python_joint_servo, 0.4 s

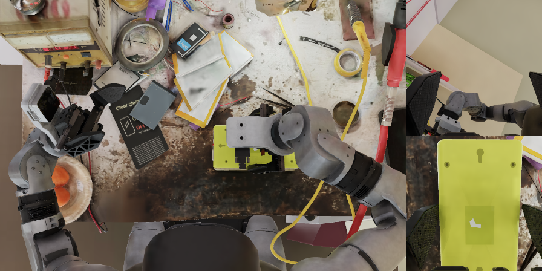R joints -52 -56 46 -26 17 57 61, 231 -78 86, -2 42 -91, 100 0 -2, 77. L joints -19 31 17 7 -75 45 -81, 252 138 273, 16 -71 69, -86 23 45, 81. Camera 101 3 977, 16 0 -99, 1 -100 0
right.servo_j([-0.913, -0.982, 0.795, -0.452, 0.303, 1.003, 1.068])
right.gripper.move(0.077)
left.servo_j([-0.340, 0.546, 0.295, 0.125, -1.309, 0.783, -1.415])
left.gripper.move(0.081)

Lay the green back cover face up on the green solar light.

right.servo_j([-0.901, -0.966, 0.807, -0.427, 0.284, 0.981, 1.054])
right.gripper.move(0.063)
left.servo_j([-0.339, 0.549, 0.294, 0.126, -1.311, 0.781, -1.415])
left.gripper.move(0.082)
